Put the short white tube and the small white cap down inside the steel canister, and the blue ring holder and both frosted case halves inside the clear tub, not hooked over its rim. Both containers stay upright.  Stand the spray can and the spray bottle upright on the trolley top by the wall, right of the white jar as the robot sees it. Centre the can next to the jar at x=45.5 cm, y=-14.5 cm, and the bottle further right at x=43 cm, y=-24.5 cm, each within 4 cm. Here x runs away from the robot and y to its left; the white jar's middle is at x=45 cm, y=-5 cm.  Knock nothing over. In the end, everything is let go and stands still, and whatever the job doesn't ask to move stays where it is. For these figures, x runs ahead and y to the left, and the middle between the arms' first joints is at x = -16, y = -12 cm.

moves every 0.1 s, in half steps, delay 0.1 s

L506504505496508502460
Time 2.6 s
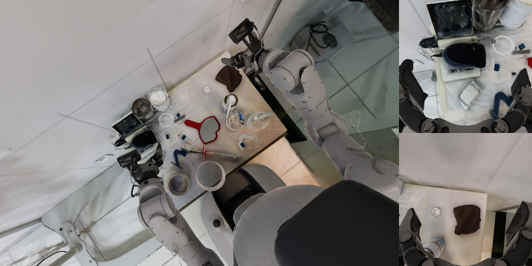C583 R527686348444560558572501569121e612697275 L445711260466557575590496544121e506707153

L511506509489516505460
L514510518483524508460
L520512522481530510460
L520512524481534510460
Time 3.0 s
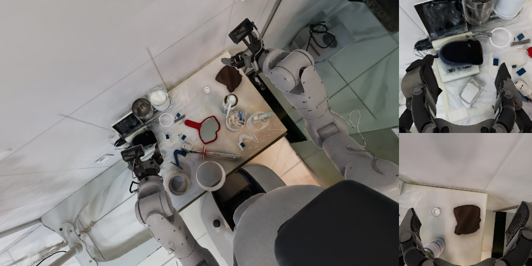C583 R527686348444560558572501569121e612697275 L448713262473563573595503532072e500707154

L520512522481534510460
L518512522479532510472
L520512524479532510485e426480521
L520510524481534510495e422474520
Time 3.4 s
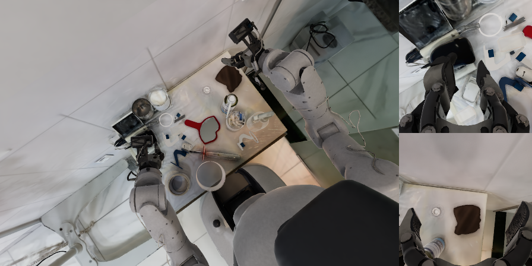C583 R527686348444560558572501569121e612697275 L452716266486572568599512507024e489705158

L518512520479534512500
L518512522479534510500
L520512524479534510500e430464533
L518512524479532510500e427456531
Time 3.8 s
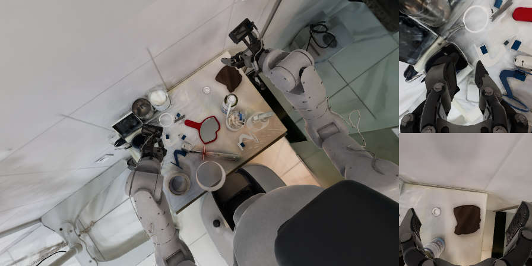C583 R527686348444560558572501569121e612697275 L457719271497581559596518480021e477700164

L516514520479532512500
L518512522479534512500
L518512522479534510500e453456547
L520510524481532510500e451448549
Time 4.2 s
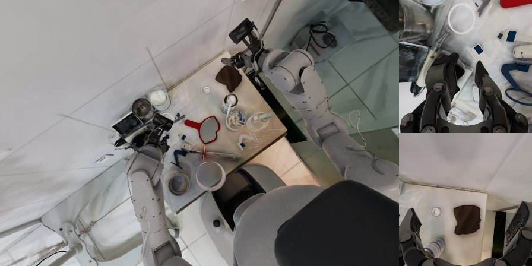C583 R527686348444560558572501569121e612697275 L461722274504589546587519455021e466692172

L512512519478532514500
L518512522479534512500
L518510524479534510500
L518512522479532510500e472434561
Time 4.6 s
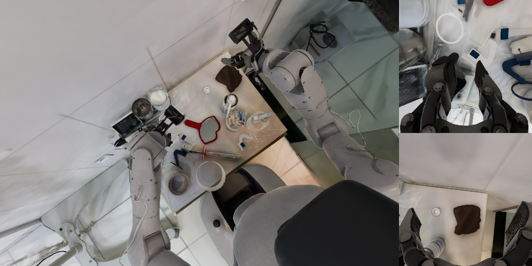C583 R527686348444560558572501569121e612697275 L466724278507595531572517433021e458682183

L516512522479532512500
L516512522479534512500
L516508522483530510500
L507504515489518509500
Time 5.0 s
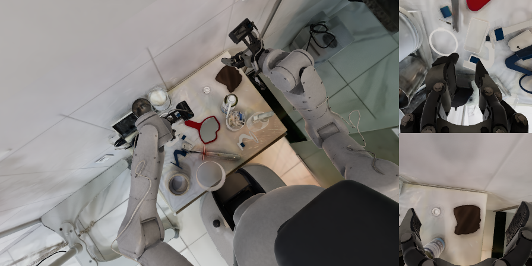C583 R527686348444560558572501569121e612697275 L470727282506599516554510416021e456671195

L507504511489516507500e500458536
L507506509489516505500e502458536
L505504511489516507500
L505506511489516507500
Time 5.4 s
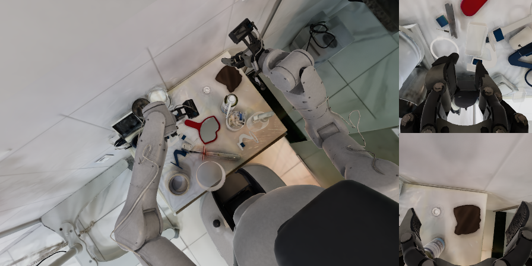C583 R527686348444560558572501569121e612697275 L472728284503600507542505410021e457664203

L509506511491516505500
L509506509491514505500e502422540
L497502506493508505500
L486496503497504508500
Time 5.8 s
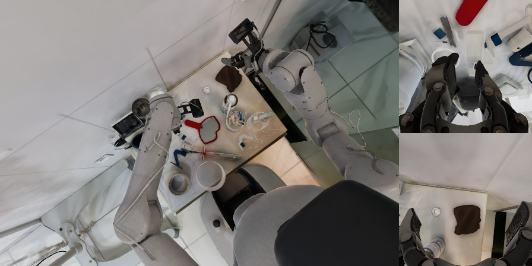C583 R527686348444560558572501569121e612697275 L474730287501600501532500405021e458656209

L494500499
hold
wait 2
L500520500
L500540500500498500500
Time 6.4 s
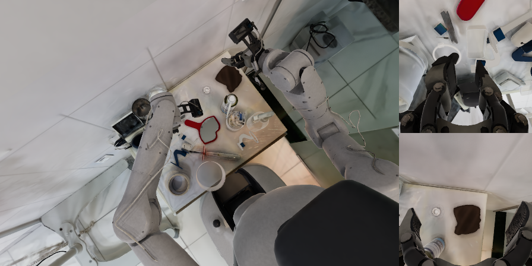C583 R527686348444560558572501569121e612697275 L473730287500600501532501405021e459654210

L500552496
L500546496e509502509
L502536498e507492511
L494522499
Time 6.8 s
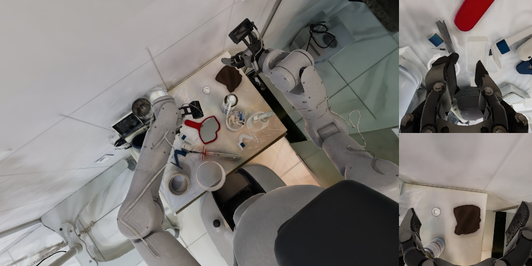C583 R527686348444560558572501569121e612697275 L474739286501600501533500405021e460656211

L496518502
L500518500
L500520498
L500518498e505488511
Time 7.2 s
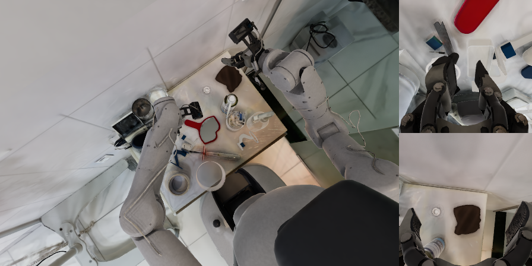C583 R527686348444560558572501569121e612697275 L473742287500600501533501405021e461656212

L500516498e505482513
L494510499
L496510502
L498506502500500500480
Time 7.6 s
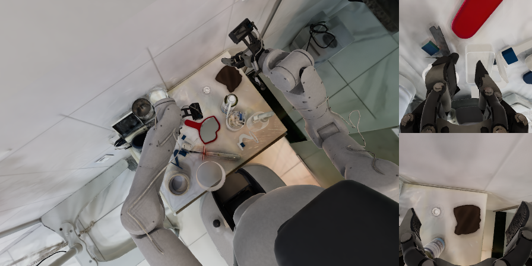C583 R527686348444560558572501569121e612697275 L473745286500600500532500405021e462654213

L500504500498500500480
L500502500500500500490
hold
hold
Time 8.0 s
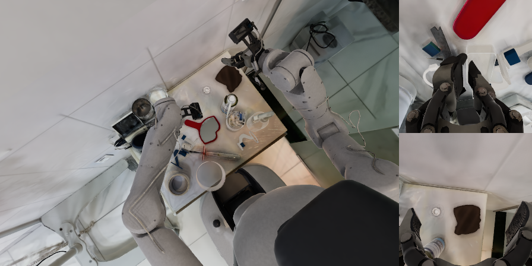C583 R527686348444560558572501569121e612697275 L473746287500600500532500405002e462655214

hold
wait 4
L498476502
L493450507
L498424502500508500500
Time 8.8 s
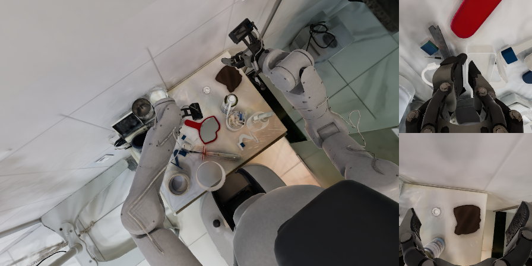C583 R527686348444560558572501569121e612697275 L473744286500600500533499405002e461653213

L505414488502518500500
L518432466502528500500
L521454450502534502500e465426472
L516476459500524502500
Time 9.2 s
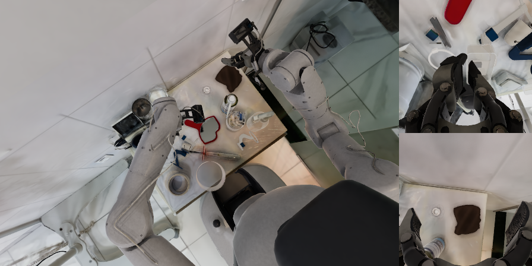C583 R527686348444560558572501569121e612697275 L476730282501600500519500402002e456643210

L512474461500524504500
L519470450500532502500
L514474461500526502500
L510474461502524502500
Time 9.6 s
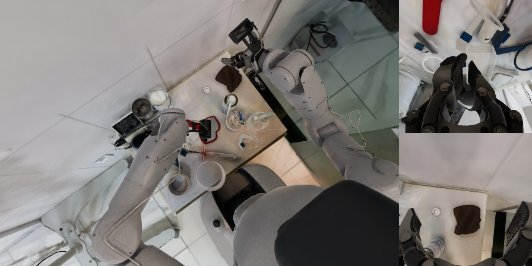C583 R527686348444560558572501569121e612697275 L480726273501600500500500400002e452632206

L519470450502530502500
L518474460500524502500e503438488
L516474461500524502500e505440486
L517468451502532502500
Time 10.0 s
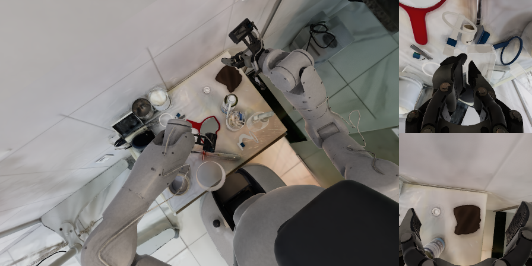C583 R527686348444560558572501569121e612697275 L484721264501600500483500401002e451622202

L514476461500524502500
L516476461500524502500e506454482
L521470450500532502500e508442477
L516474459500524502500
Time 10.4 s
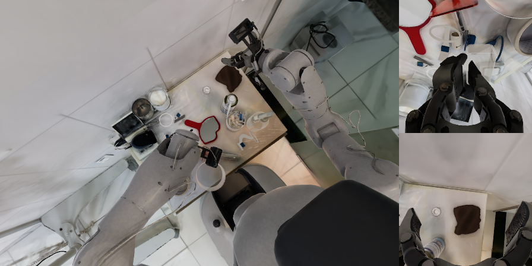C583 R527686348444560558572501569121e612697275 L488717255501600500464500407002e451614198

L514474461502524500500
L521472450500532500500e505458470
L518476460500522500500e514454483
L516478463502524502500
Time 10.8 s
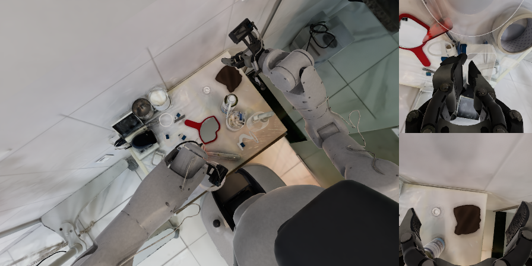C583 R527686348444560558572501569121e612697275 L493712246501600500447500415002e451606193

L525478454502534502500
L541486452500538500500e515468491
L544494464500538500500e529462509
L522498478500524504500
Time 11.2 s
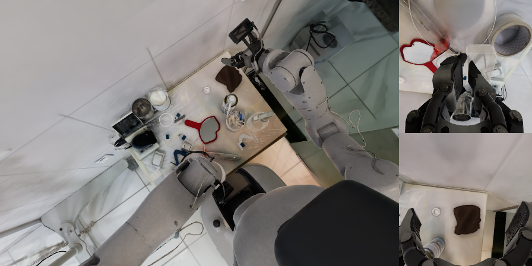C583 R527686348444560558572501569121e612697275 L499709237502600500429501430002e453601191

L521504488500518502500
L527510493502518502500e536474526
L531512491500518500500e545466531
L517508490500516504500
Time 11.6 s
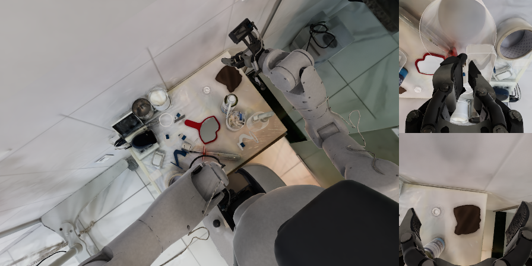C583 R527686348444560558572501569121e612697275 L505711235502600500420501440002e458597195

L508506497500512504500
L510506497500508502500e539474516
L512506501500508500500e546468519
L504504500500508504500
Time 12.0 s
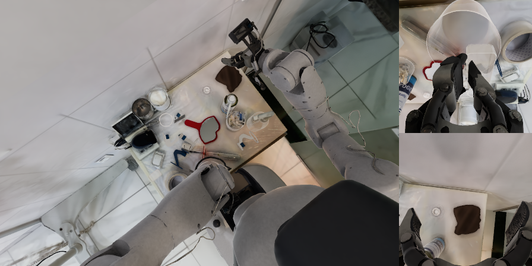C583 R527686348444560558572501569121e612697275 L508713234501600500415501447002e464593199

L506506501502508502500
L510506503502508500500
L508504501e533480511
L504500500e531478507
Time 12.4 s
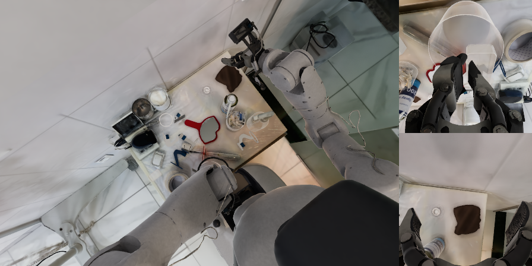C583 R527686348444560558572501569121e612697275 L510714233501600500413501451002e468591201

L492498503
L498498502
hold
hold
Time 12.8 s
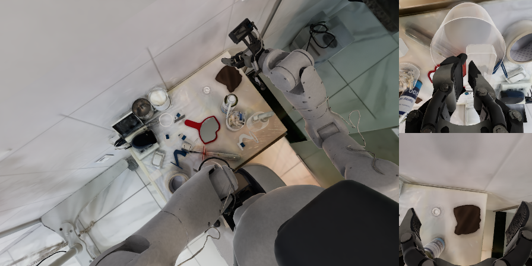C583 R527686348444560558572501569121e612697275 L510714233501600500413501451002e471589202

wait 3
L500522500
L500546500
L499568494
L499574494
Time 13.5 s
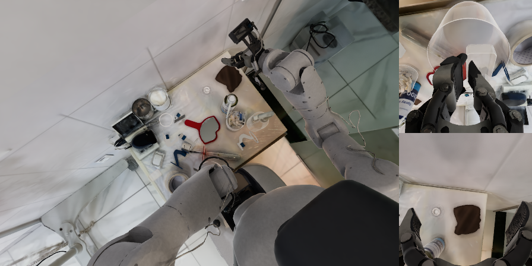C583 R527686348444560558572501569121e612697275 L510719234500600501413501451002e472592206

L501562494
L501556494
L500554498
L501548494
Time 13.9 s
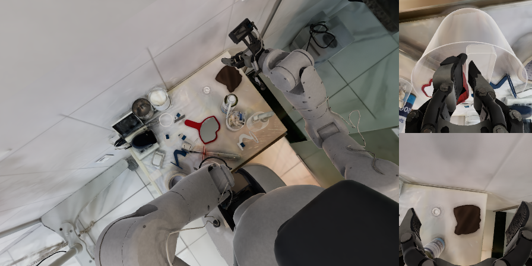C583 R527686348444560558572501569121e612697275 L510731234500600501413501451002e472601213

L500540496
L500524496
L500518498
L500518498
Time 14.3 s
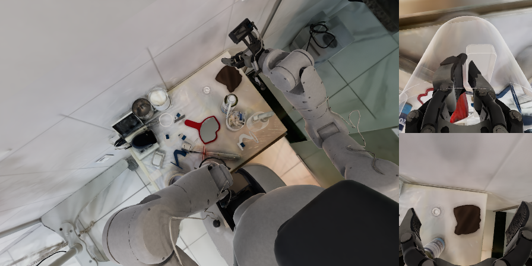C583 R527686348444560558572501569121e612697275 L510738234500600500413500451002e472607217

L500520498
L500518498
L500518498
L498516498e492520503
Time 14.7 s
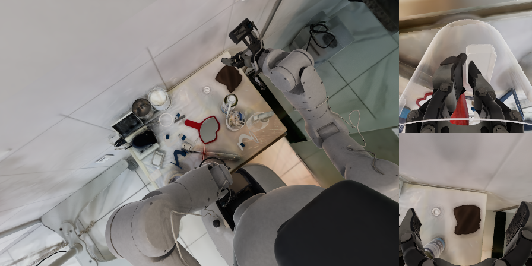C583 R527686348444560558572501569121e612697275 L510741234500600500413500451002e472610218

L498514498
L500512500
L502506500500500500514
L500504498500500500511
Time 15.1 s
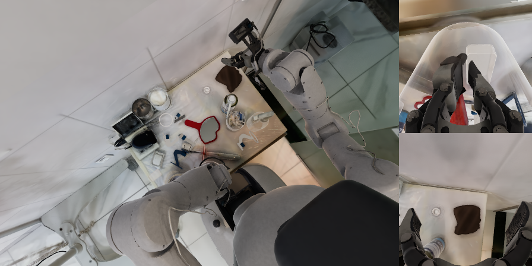C583 R527686348444560558572501569121e612697275 L510743234500600500413500451002e471612219

L500502498500500500508
hold
hold
hold
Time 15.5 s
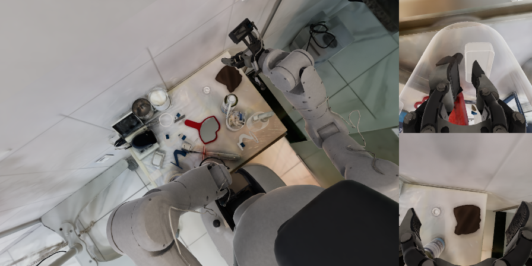C583 R527686348444560558572501569121e612697275 L510744234500600500413500451012e471611219

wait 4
L500474500
L500448500
L502412504
L501390506
L499380508
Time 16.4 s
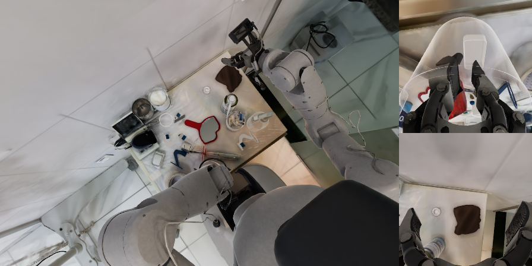C583 R527686348444560558572501569121e612697275 L510732232500600499413500451012e471603213

L495382510504504500500
L473426505502520500509
L451468505504534500509
L438492498502534502506
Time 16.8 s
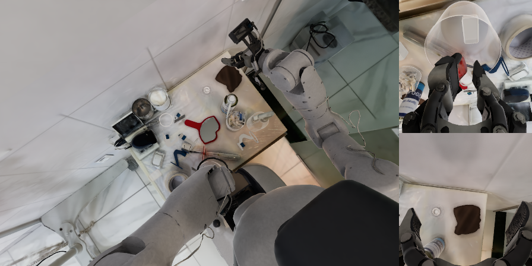C583 R527686348444560558572501569121e612697275 L507714233501600500408501461017e470589200

L436494496500534502500
L438496496500536502500
L436496497500536502500
L436496497500536500500
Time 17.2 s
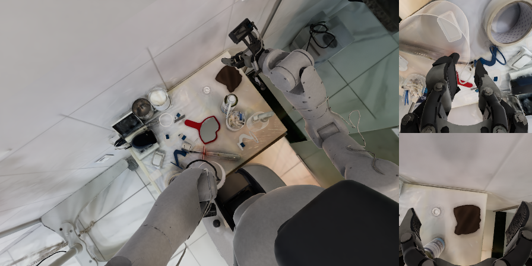C583 R527686348444560558572501569121e612697275 L495714232501600500401501488020e468586194

L434498499502536502500
L436502497502534502500
L440506496500534502500
L440514498500536502500
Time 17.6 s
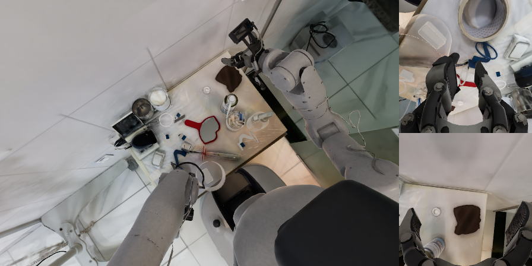C583 R527686348444560558572501569121e612697275 L484714231501600500401501515020e467585190

L440518498502536502500e481512494
L444524496500534500500e478518498
L448528497500534500500
L446530499500536502500
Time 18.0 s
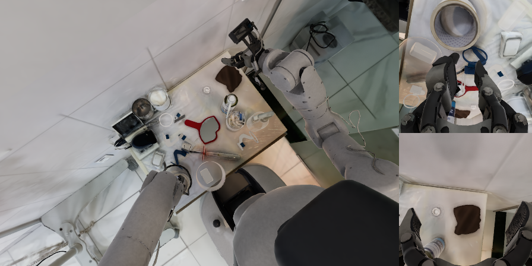C583 R527686348444560558572501569121e612697275 L473718230501600500409501542020e464587189

L446532495500536500500
L446532497500536500500
L450528495500532500500e518506538
L466518499500520502500e548492557
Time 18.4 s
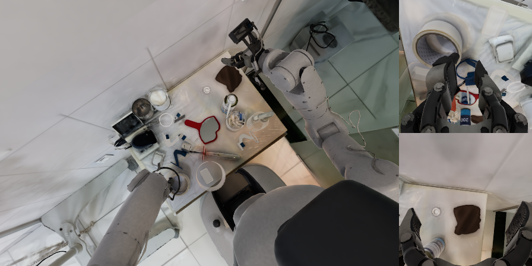C583 R527686348444560558572501569121e612697275 L463724230501600500424501565020e463590193

L466514495498518504500
L470514497500518502500
L463512492497518506500
L471510493497514506500e594530580
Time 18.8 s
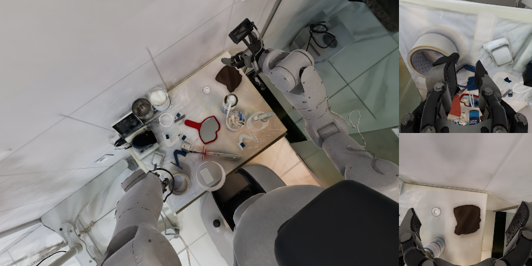C583 R527686348444560558572501569121e612697275 L459727230502600501433501574020e478590208

L474508495497512506500
L478508496498510504500
L482508498500510502500
L482508498500512502500
